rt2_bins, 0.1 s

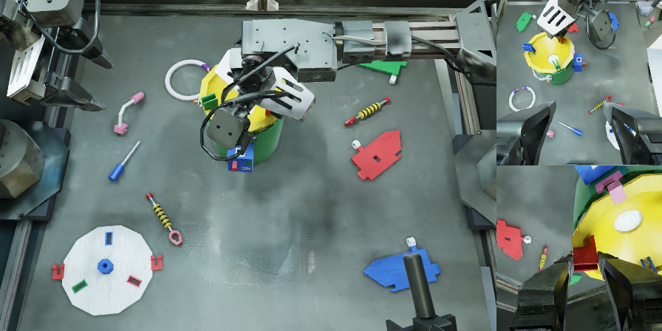R 62 -23 175, 21 -14 -97, 55 83 0, 24. L 4 217 308, 0 -64 -77, -100 0 0, 62. Camera -374 3 836, 44 2 -90, 3 -100 -1

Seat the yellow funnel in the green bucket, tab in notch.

0 128 128 127 128 128 128 255 128 128 128 128 128 128 1
